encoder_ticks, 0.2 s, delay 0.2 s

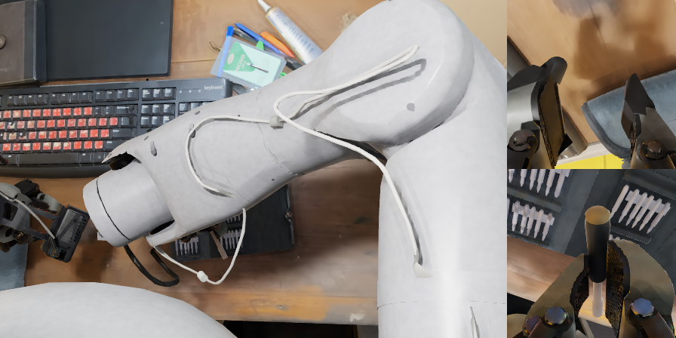R joints -1 -91 -32 -98 48 57 24, 213 59 56, -3 4 -100, 52 -86 -5, 9. L joints -34 -26 73 -131 60 -27 -37, 205 301 96, -1 0 -100, -94 35 1, 31. Camera 152 -201 854, 17 23 -96, 5 -97 -23
2039,1017,1687,936,2589,2694,2325,9,1665,1749,2874,563,2727,1740,1632,31

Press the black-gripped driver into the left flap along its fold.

2065,941,1647,991,2882,2700,2107,0,1669,1796,2873,586,2665,1783,1603,32
